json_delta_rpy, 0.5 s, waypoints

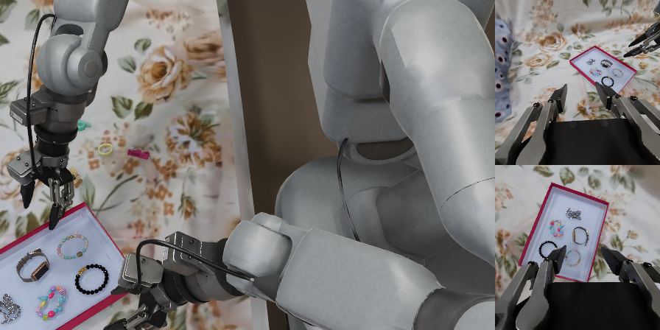R 555 63 127, 34 34 -88, 71 -70 0, 68. L 407 299 219, 71 -11 -70, -15 -99 0, 52. Camera 251 707 1146, -6 -57 -82, -99 10 0

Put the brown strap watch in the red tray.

{"right": {"position": {"x": -8.0, "y": -2.0, "z": 7.9}, "rotation": {"roll": 0.1, "pitch": 0.1, "yaw": 0.4}, "grip": 0.67}, "left": {"position": {"x": 0.1, "y": 0.1, "z": 0.1}, "grip": 0.53}}
